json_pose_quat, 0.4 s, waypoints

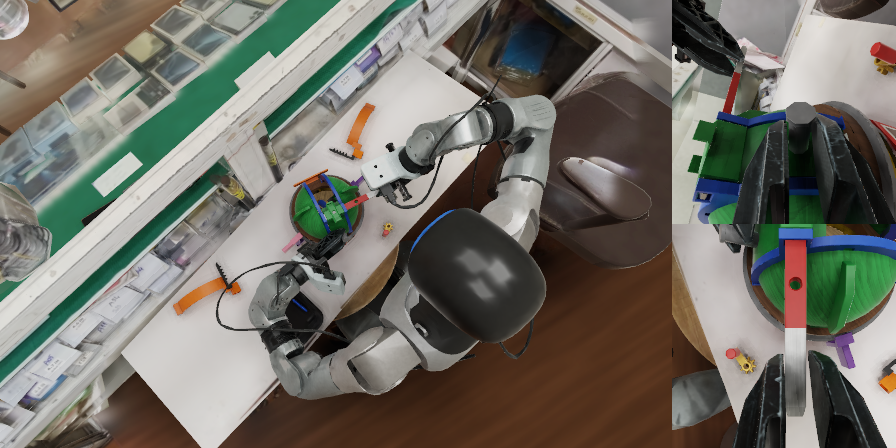R 217 -76 159, 15 49 -86, 97 -26 2, 12. L 204 29 115, -1 -99 -13, -40 12 -91, 11. Camera 82 155 919, 18 -16 -97, -67 -74 0
{"right": {"position": [0.217, -0.076, 0.159], "rotation": [0.155, -0.764, -0.588, -0.215], "gripper": 0.012}, "left": {"position": [0.204, 0.029, 0.115], "rotation": [0.137, 0.149, -0.737, 0.645], "gripper": 0.011}}

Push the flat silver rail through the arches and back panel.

{"right": {"position": [0.217, -0.073, 0.158], "rotation": [0.156, -0.766, -0.586, -0.215], "gripper": 0.000}, "left": {"position": [0.204, 0.029, 0.114], "rotation": [0.136, 0.148, -0.737, 0.645], "gripper": 0.000}}
